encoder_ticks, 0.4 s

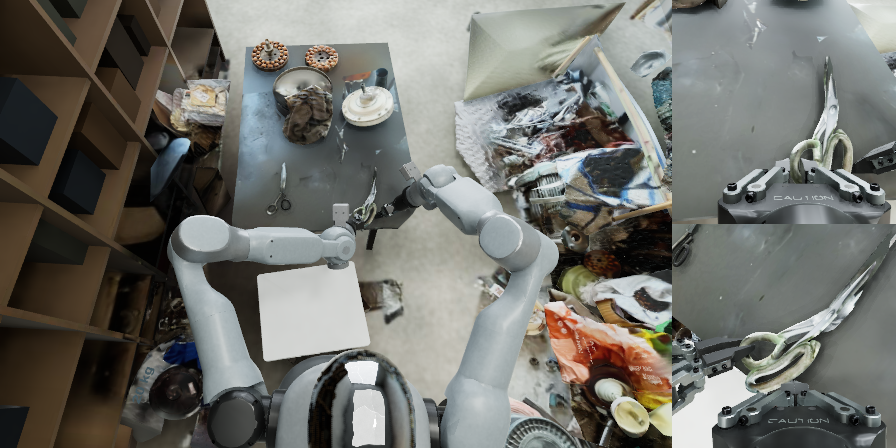R joints 48 73 -122 64 125 -33 -37, 585 -70 24, 0 49 -87, 58 -71 -40, 0. L joints 143 66 -87 -100 -142 -14 -47, 583 2 32, 63 -17 -76, -3 -98 19, 12. Camera 65 36 1211, 38 2 -92, 6 -100 0
2590,2873,657,2778,3467,1674,1627,0,3672,2802,1053,908,430,1891,1509,12

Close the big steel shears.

2620,2852,648,2787,3448,1664,1596,0,3671,2801,1053,908,430,1893,1511,0
